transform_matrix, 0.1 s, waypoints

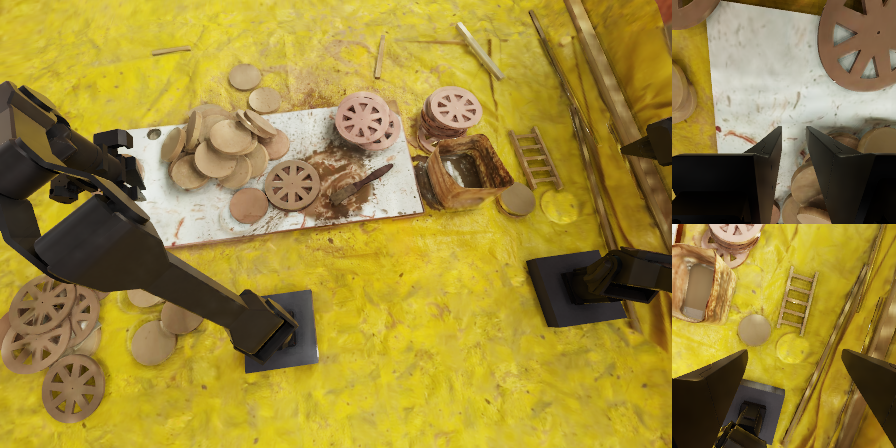R 212 -351 210, 28 8 -96, 25 -97 0, 86. L 305 561 78, 1 0 -100, 99 12 1, 22. Camera 14 189 609, 30 -3 -95, -13 -99 -1
right matrix: 0.926 0.252 0.283 0.212 0.240 -0.968 0.077 -0.351 0.293 -0.003 -0.956 0.210; gripper: 0.086
left matrix: -0.121 0.993 0.012 0.305 0.993 0.120 0.003 0.561 0.001 0.012 -1.000 0.078; gripper: 0.022

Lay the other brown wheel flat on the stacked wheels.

right matrix: 0.928 0.244 0.282 0.212 0.233 -0.970 0.073 -0.351 0.292 -0.002 -0.957 0.210
left matrix: -0.158 0.987 0.014 0.327 0.987 0.158 0.005 0.649 0.003 0.015 -1.000 0.055; gripper: 0.023
